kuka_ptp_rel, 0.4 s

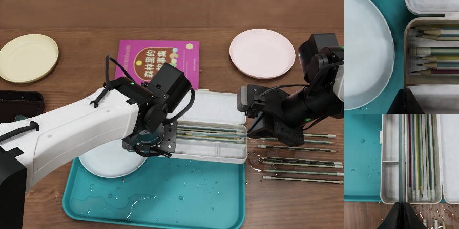R joints 2 100 74 -63 -33 -84, 313 -145 145, 0 55 -84, 100 -5 -4, 5. L joints -35 103 70 -47 -8 -31, 312 61 92, 23 1 -97, -6 -100 -2, 2. Camera 1 -14 729, 52 5 -85, 4 -100 -4

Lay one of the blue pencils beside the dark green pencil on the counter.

R: PTP_REL {A1 -2.26, A2 0.90, A3 1.00, A4 -1.74, A5 -0.02, A6 -2.89}
R: GRIP(2.0)
L: GRIP(0.0)
